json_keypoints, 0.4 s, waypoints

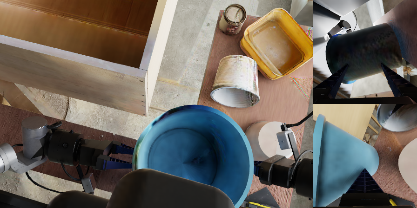R 248 -189 136, 10 83 -55, 41 -54 -74, 0. L 184 68 136, 4 -100 2, 38 -1 -92, 103. Camera 133 2 1083, 22 6 -97, 26 -97 0
{"right": {"points": [235.5, -289.1, 202.0, 244.0, -184.0, 143.8, 252.2, -194.7, 129.0]}, "left": {"points": [179.0, 188.0, 133.3, 207.5, 67.7, 79.2, 160.2, 68.6, 193.2]}}

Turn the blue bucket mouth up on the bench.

{"right": {"points": [226.8, -282.0, 190.0, 233.9, -175.8, 133.6, 242.2, -186.2, 118.6]}, "left": {"points": [173.6, 188.8, 118.7, 199.0, 67.2, 65.8, 158.2, 70.7, 182.3]}}
